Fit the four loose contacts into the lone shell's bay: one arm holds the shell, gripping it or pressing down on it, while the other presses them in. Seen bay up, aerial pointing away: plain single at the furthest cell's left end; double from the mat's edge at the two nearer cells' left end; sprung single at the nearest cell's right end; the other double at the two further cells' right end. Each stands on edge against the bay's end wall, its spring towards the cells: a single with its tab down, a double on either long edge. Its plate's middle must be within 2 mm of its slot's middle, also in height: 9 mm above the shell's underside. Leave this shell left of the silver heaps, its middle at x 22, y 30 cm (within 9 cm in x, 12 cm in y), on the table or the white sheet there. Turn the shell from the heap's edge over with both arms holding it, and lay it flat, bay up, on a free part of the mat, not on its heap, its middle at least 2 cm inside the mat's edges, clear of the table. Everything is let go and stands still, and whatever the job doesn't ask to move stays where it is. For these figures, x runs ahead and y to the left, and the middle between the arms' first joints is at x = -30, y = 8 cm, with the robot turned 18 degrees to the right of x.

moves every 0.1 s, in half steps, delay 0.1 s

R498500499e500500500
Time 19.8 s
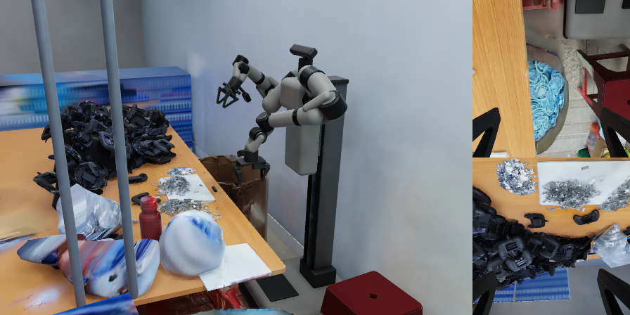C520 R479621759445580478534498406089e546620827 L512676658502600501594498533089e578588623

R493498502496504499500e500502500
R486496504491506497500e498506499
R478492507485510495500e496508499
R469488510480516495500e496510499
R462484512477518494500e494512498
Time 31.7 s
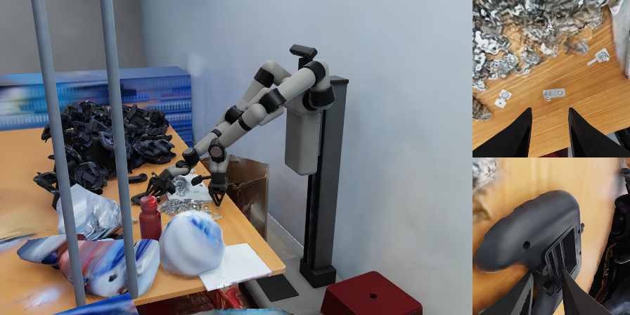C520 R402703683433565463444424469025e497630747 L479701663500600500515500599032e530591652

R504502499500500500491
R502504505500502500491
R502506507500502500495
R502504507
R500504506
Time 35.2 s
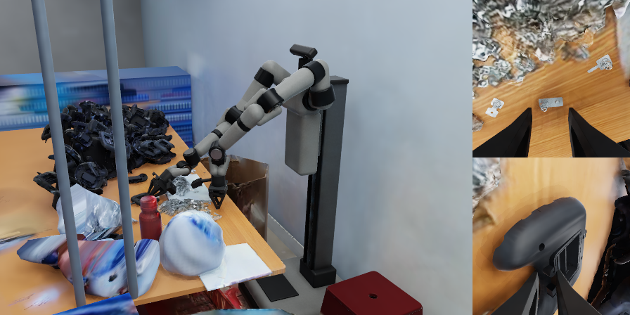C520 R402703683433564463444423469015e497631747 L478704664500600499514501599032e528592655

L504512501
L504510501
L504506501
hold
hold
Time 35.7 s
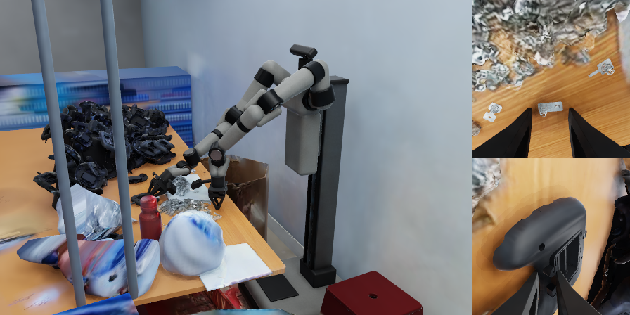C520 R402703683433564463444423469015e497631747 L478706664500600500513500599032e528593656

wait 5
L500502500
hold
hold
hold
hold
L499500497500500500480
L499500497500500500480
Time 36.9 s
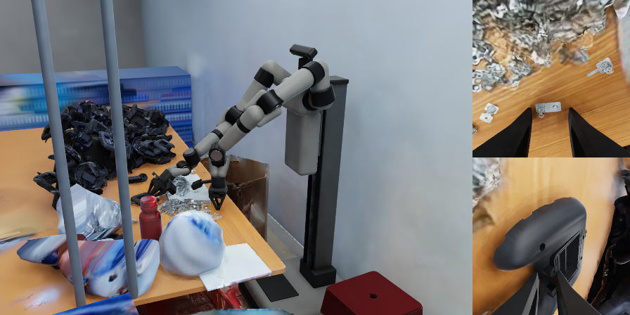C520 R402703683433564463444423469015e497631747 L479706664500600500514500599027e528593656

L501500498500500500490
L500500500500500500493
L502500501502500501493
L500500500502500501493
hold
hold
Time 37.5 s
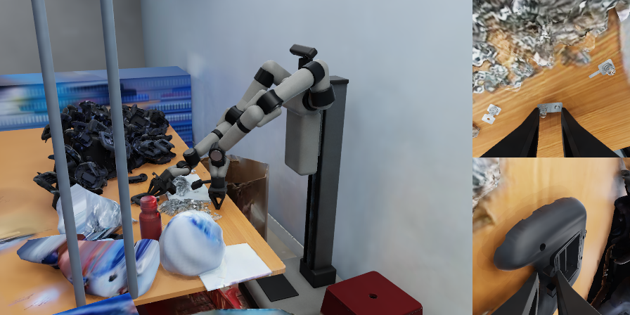C520 R402703683433564463444423469015e497631748 L478706664500600500514500599019e528593656

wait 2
R507474505 L505472498
R512448508 L507446492
R507430517 L505436485502506505490
R494418523 L504442478505512510490
R521434518501504504490 L510462483510520514490
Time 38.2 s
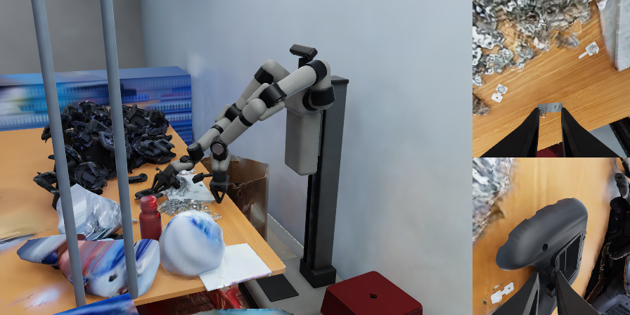C520 R407696684434566464442425469015e496630759 L480698664498600502518498598019e531586653

R548456515499508502490 L510472483511524517490
R537478509 L507480487507514511490
R536490511499506502490 L504482489507512509490
R554496515501510503490 L504482495510516512490
R571498508499510502490 L510482491510518512504
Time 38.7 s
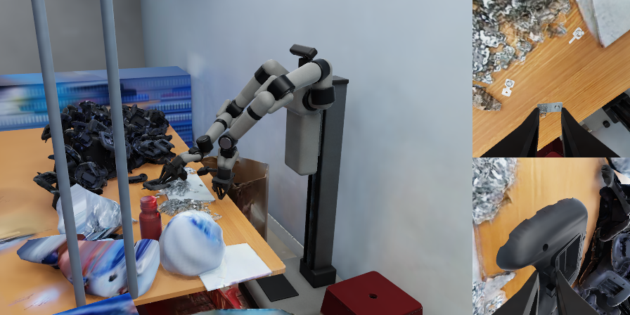C520 R417689689431565469441424472014e496628770 L482693662489599512535493593019e538578648

R569496508497510501490 L507480486508518513500
R564492512497510501490 L506478489510518514490
R564496512499510502490 L507480492510518514490e539490469
R566496511499512502490 L508480490510516514504e541494468
R569494510499510502490 L505480493512516513500
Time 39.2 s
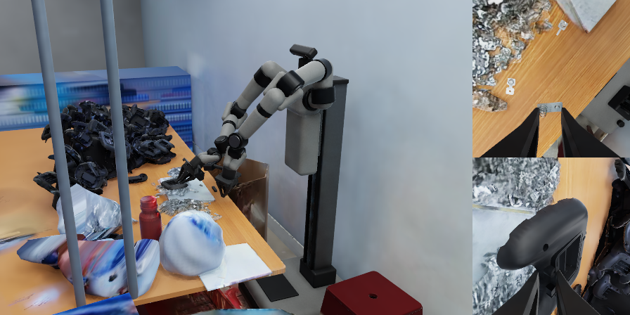C520 R435690692429566476438425478014e499631775 L484690660481596522552491585019e545574643

R565492508497510503490 L510484495511518510490
R564494510499510504490 L510484495510518512490
R568496512499510502490 L510480491510518514504e538498475
R568494507499510504490 L508478490510518514500e539500474
R564492506499510504490 L505480491512516513490
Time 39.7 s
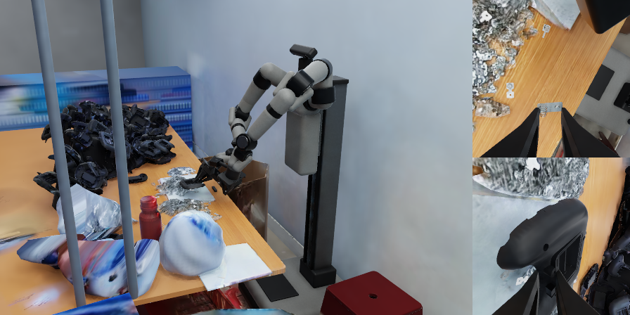C520 R454691696427566483435425484014e503637777 L487686659476591534568490573019e553573638

R569494503497510503490 L510484497512518513490
R563490497495508502490 L508484496510518512504
R546510497497506503490 L514484490512520513500
R530526498 L515484488512522515490e533512478
R518522498 L510490483507512511490e530512481
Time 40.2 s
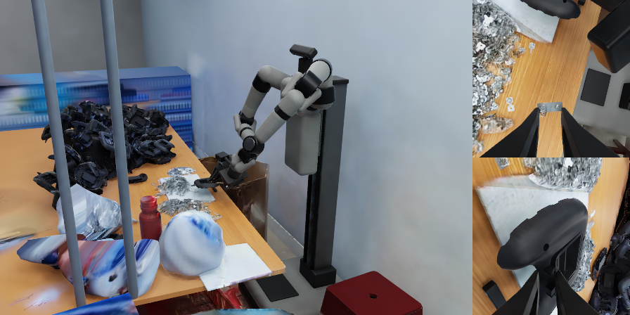C520 R468693699425565488435424490014e508643777 L488681659473583549582492557019e559573635

R504516495 L508490490507510509504
R497514490 L505486498509514510500
R496516492 L500486494507512509490
R494510492 L500488487506506508490
R491502490 L500490494504506506504
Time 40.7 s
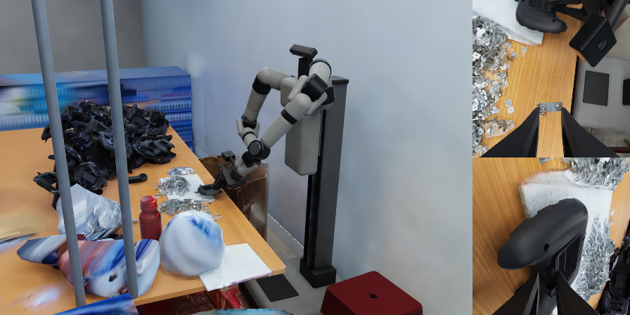C520 R471700700426567490434426489014e512647776 L491680658474578557588495547019e563575632

R493498491 L498492495
R496500492 L496490492504506506490
R496502492 L500488494506510508490
R496506492e512512496 L503488491506510508504
R496506492e514514496 L503488492506510508500
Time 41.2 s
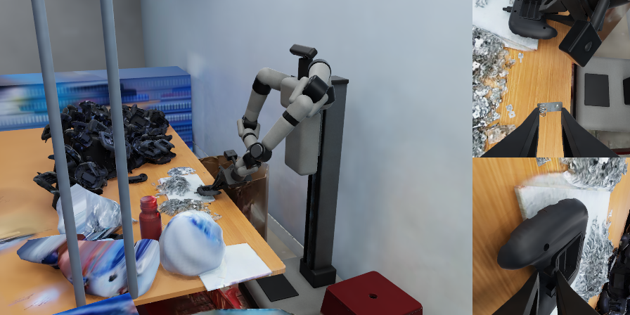C520 R470701699425565489436424490014e513648776 L492678657475574562592497539019e563576632

R502510494 L501488492507508509490
R502508494 L501492492504504506490
R502508494 L500496494501500503504
R504508495 L495494496
R504508495 L495494496499500502490
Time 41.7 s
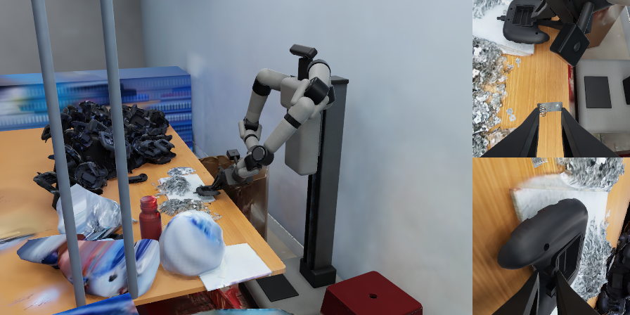C520 R469701699424564489437423491014e514650776 L493677657476571566594500534019e564578631

R504506495 L495494496
R503506497 L495494496499500502504
R503506497 L497496497
R504506495 L499498497500500500490
R504506495
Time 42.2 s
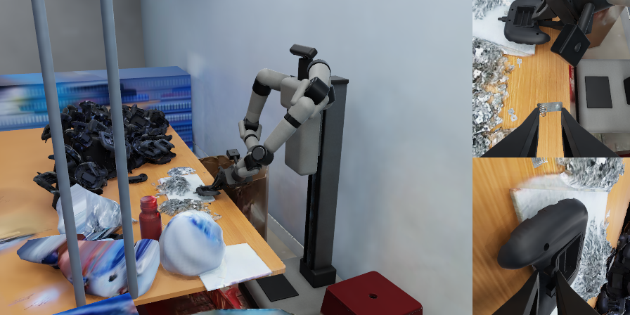C520 R469701699424564489437423491014e514650776 L493677656476571566594500534019e564578631

R504506495 L498498499500498500504
R503506497
R503506497 L500500500500500500490
R503506497
R503506497499500497514 L499500502500500500504
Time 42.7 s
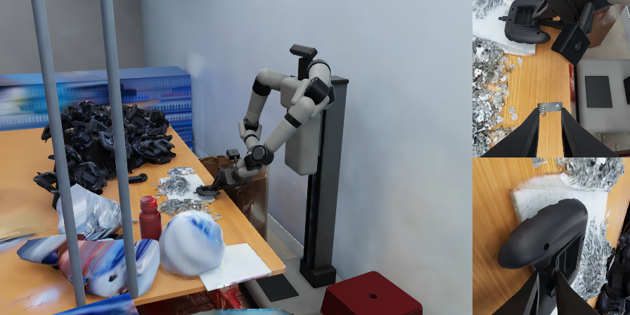C520 R469701699424564489437423491014e514650776 L493677656476571566594500534019e564578631

R501504496
R499500496501500498508 L499500502500500500490
R491490495
R491490495 L500500500500500500504
R492490497
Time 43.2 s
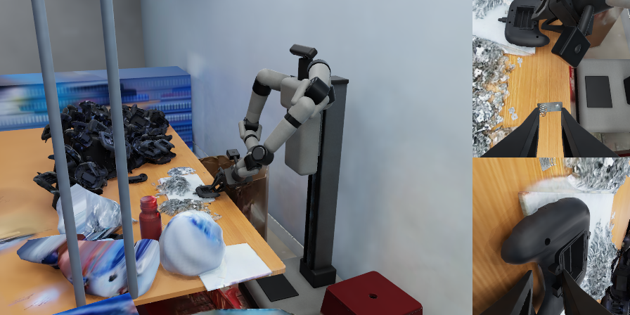C520 R470703698425565489435424490025e514650775 L493677656476571566594500534019e564578631

R494490498 L500500500500500500490
R494490498 L502502501
R494492498 L502500501500500500504
R496494499 L500500500
R498496499 L500500500500500500490
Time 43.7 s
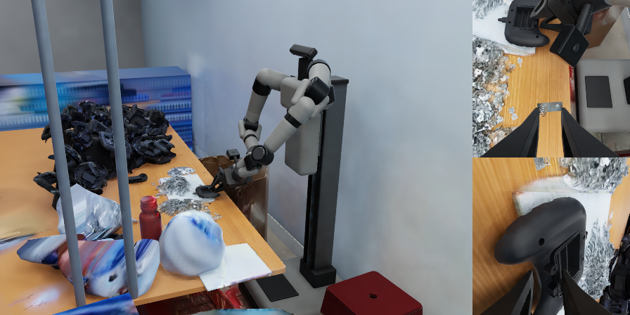C520 R469702698425565489436424490025e514649775 L493677656476571566594500534019e564578631

hold
R512488502500494500500 L500500500500500500504
R525476502500486500500
R521454512500480500500 L500500500500500500490
R508440524502480501500
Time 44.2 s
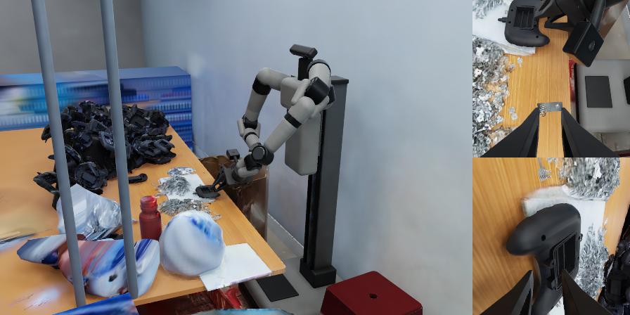C520 R473698697426565483436424487025e512646778 L493677656476571566594500534019e564578631

R495454520501488503500 L500500500500500500504
R494456517501488503500
R501448520503482499500
R496440518500482500500 L498500499500500500490
R492454510501478503500
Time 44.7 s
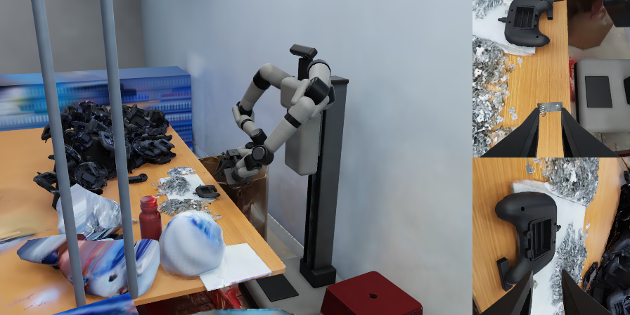C520 R474684701429565472439424477025e505633787 L493677656476571566594500534019e564578631

R504472501503468499500 L499500502500500500504
R509484499504462499500
R503484497504464501500
R505488498504464501500 L500500500500500500490
R506486494502462501500
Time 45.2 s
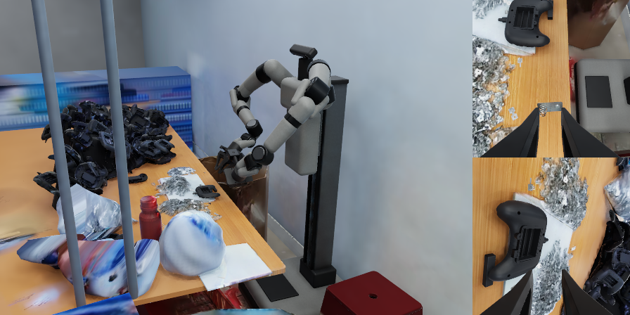C520 R477679699441566454448425459025e502615796 L493677656475571566594500534019e564578631

R505486493502464501500 L500500500500500500504
R504488495504464501500
R506490496503464503500
R504490499503464503500 L501500498500500500490
R507492498504464501500e502452505
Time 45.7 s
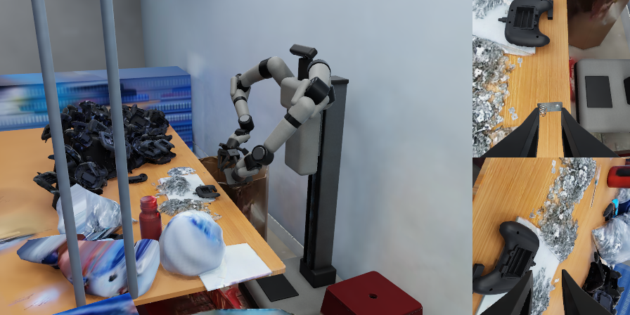C520 R480676695461567437465425443025e503602801 L493677656475571566594500534019e564578631

R503490497504464501500e500456500 L500500500500500500504
R503488492502464501500
R505488491502464501500
R502488494503464503500 L500504523500500500490
R505488493503462503500 L498508546
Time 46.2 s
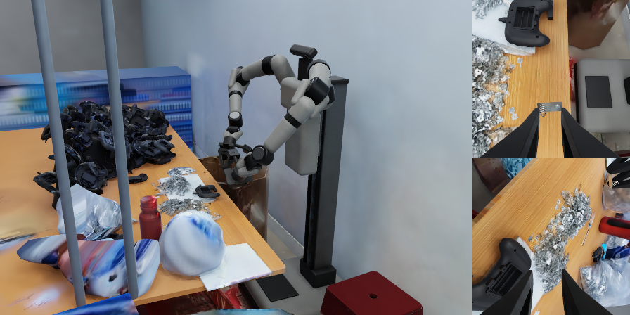C520 R484674693484568429485427433025e503594801 L492677656475571566594501535019e564578631

R505488491502462501500 L501510564500502500504
R509486486502462501500 L498508565
R511488487502462501500 L499508561
R511488487502462501500 L498508559500502500490
R509492486501462503495 L500510559
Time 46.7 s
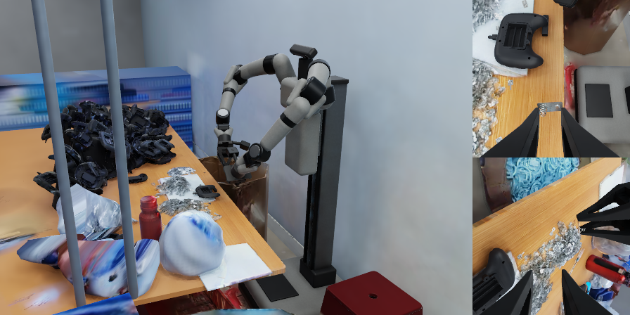C520 R487671691509570429508428431025e500592797 L492679670474571566593501536019e561577632

R509492486501464503495 L501510556501502498504
R508494488500476500500 L503508539
R509504482497488501500 L502504518
R509512480497492501500 L501502503e506506496
R510512483500494500500 L501502503500500500490e506506494
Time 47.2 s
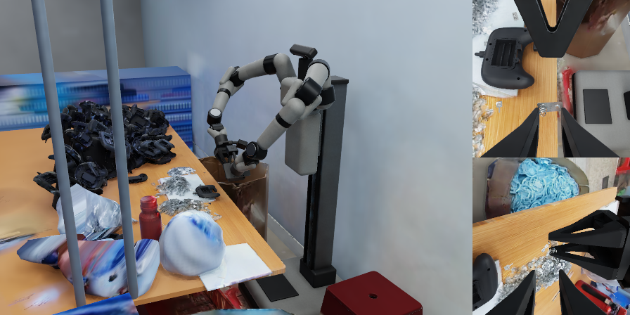C520 R489671688523571433524429433020e497593791 L491680679475571566594501534019e558578633

R507512486 L501500503500500500504
R506514489 L506504500
R505516491 L504502501
R503514492 L502500501500500500490
R502512494 L503502499500500500504
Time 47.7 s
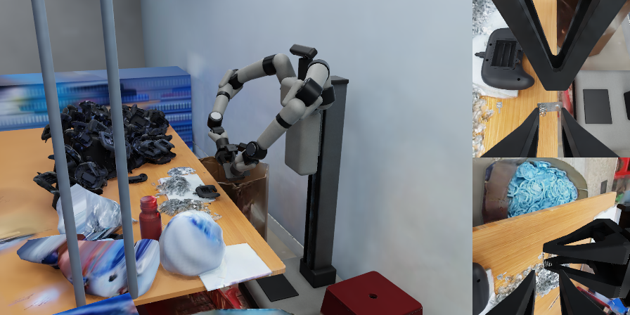C520 R490673684524570433525429434020e495596789 L491680679475571566594501534019e559579632

R502512494
R502512494
R502512494 L498500499500500500490
R501510498
R500508500 L498500499500500500504
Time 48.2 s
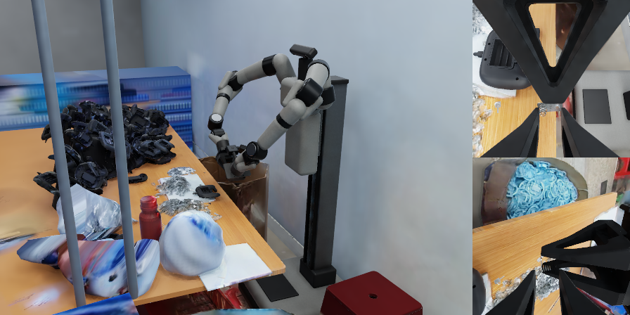C520 R491675683525570433525429434020e495597787 L492680679475571566594501534019e559579632

R499506502
R499506502
R499506502
R499506502
hold
